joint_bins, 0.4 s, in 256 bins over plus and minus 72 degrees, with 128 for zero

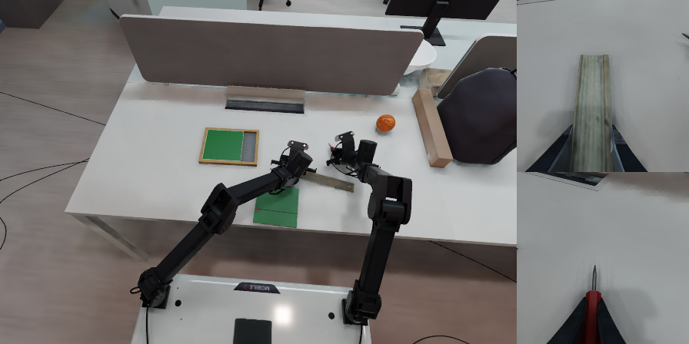R joints -6 133 87 10 -28 -18, 599 -284 18, 75 40 -53, 46 -89 -2, 13. L joints -45 154 131 -17 -29 -20, 534 -119 20, 80 -14 -59, -18 -98 -1, 35. Camera -101 -7 934, 53 3 -85, 7 -100 1

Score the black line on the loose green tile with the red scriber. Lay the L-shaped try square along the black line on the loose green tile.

129 113 128 104 129 120 0 128 113 108 132 126 126 0
